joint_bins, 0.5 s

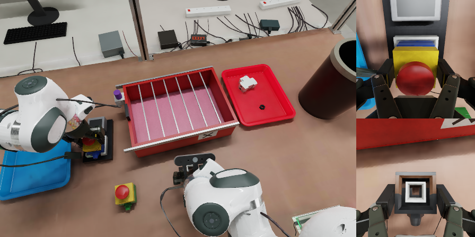R joints -63 -30 127 -139 -22 164 97, 315 -91 49, 50 -6 -86, -11 -99 1, 63. L joints -47 20 20 -125 -13 144 -15, 496 266 77, 0 0 -100, -8 -100 0, 63. Camera 143 -7 790, 47 -10 -88, -22 -98 -1

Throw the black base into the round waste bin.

151 181 77 110 91 109 122 71 128 128 128 128 128 128 128 69
